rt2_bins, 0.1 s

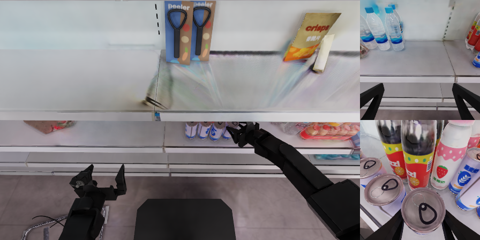R 546 -202 109, 74 48 -47, 55 -84 1, 50. L 347 265 187, 94 1 -35, 1 -100 -1, 99. Base. Camera 218 23 717, 51 0 -86, 0 -100 0

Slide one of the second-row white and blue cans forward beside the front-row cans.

0 128 128 128 128 128 129 179 128 128 128 128 128 128 2 128 128 128
